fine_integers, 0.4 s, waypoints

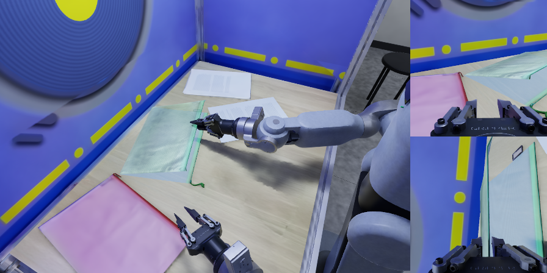R 595 -64 72, 95 3 -31, -30 -12 -95, 14. L 429 250 88, 89 -35 -28, -36 -93 0, 30. Camera 213 483 685, 36 -60 -72, -86 -51 -1
59457,-6358,7182,-15449,13424,-10934,1359,42883,25001,8833,23109,-4350,17308,2961

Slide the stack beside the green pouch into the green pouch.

59553,-6578,7068,-15979,12431,-9664,1395,43037,19878,8459,22873,-5301,16720,3033
